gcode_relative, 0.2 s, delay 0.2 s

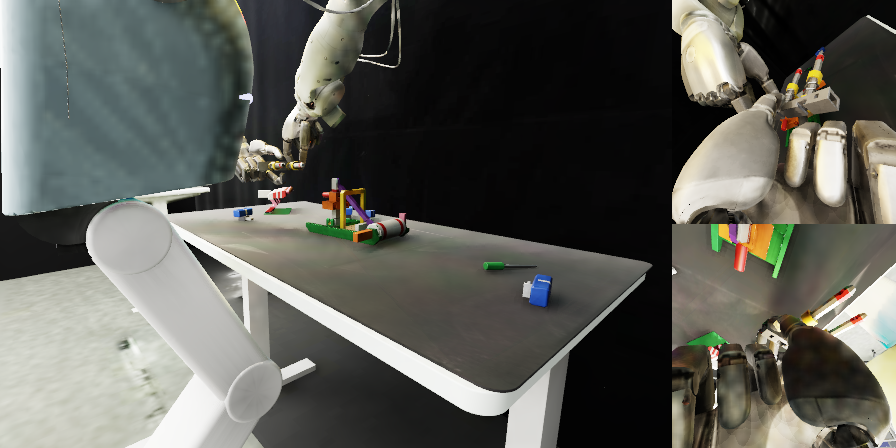R 395 107 172, 7 -1 -100, -25 -97 -1, 11, tips -33 -86 197, -30 -102 197, -18 -75 101, 2 -78 93, 20 -85 82. L 345 119 175, 10 -99 6, -2 -6 -100, 33, tips -48 79 196, -47 121 197, -21 77 100, 0 79 94, 18 86 83. Camera -139 -683 200, 63 75 -19, 77 -64 0

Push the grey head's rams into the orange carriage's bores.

T1 G91 G1 X-0.1 Y0.4 Z0.2 A0.0 B0.0 C0.0 S0.0
T2 G91 G1 X0.3 Y0.3 Z-0.2 A0.0 B0.0 C0.0 S0.0
T2 M100 (thumb) 2.8 5.3 -2.0
T2 M100 (index) 3.0 -7.5 -2.6
